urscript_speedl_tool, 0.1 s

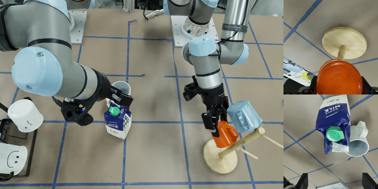R -41 532 312, 38 85 37, -81 11 58, 87. L 313 648 243, 35 70 -63, 69 26 68, 67. Camera 791, 5 86 50, 100 -6 0

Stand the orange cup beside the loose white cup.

speedl(in_tool([-0.063, 0.021, -0.005, 0.52, -0.95, 0.73]), a=5) # right
rq_move(0) # right
speedl(in_tool([0.015, -0.002, -0.072, 0.00, 0.00, 0.00]), a=5) # left
rq_move(177) # left
